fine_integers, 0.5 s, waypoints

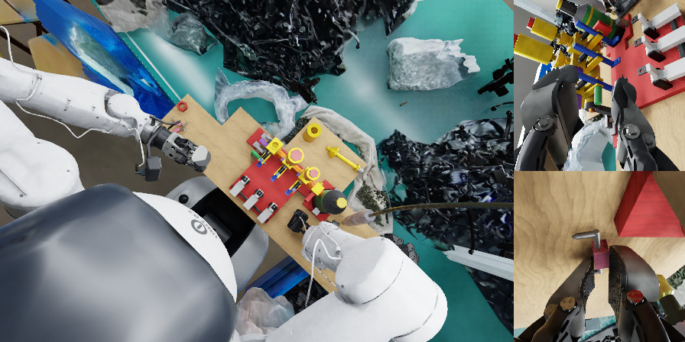R 321 -297 55, 22 -21 -95, 96 23 17, 10. L 199 130 240, 20 -97 -15, -57 1 -82, 24. Camera 241 -31 985, 6 6 -100, 69 -73 0
32100,-29743,5515,17724,22043,-379,1031,19919,12975,24002,8500,-20333,18652,2424

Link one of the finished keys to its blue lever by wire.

31437,-29744,6899,17746,22037,-368,0,20150,11483,23451,8764,-20016,18623,6612
